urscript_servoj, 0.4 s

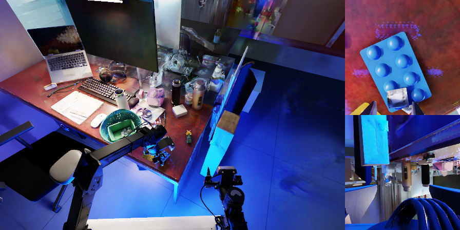R joints -3 3 0 -11 -3 1, 238 -301 88, 96 1 -27, 0 100 4, 88. L joints -41 125 102 -57 3 23, 341 -12 31, 8 -17 -98, -90 -43 0, 31. Camera -58 -69 839, 65 -3 -76, -3 -100 1
servoj([-0.0453, 0.0476, -0.0003, -0.1888, -0.0542, 0.0186]) # right
rq_move(0) # right
servoj([-0.7092, 2.1753, 1.7752, -0.9876, 0.0580, 0.3997]) # left
rq_move(166) # left

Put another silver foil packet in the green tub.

servoj([-0.7116, 2.1781, 1.7246, -0.9327, 0.0564, 0.3981]) # left
rq_move(170) # left
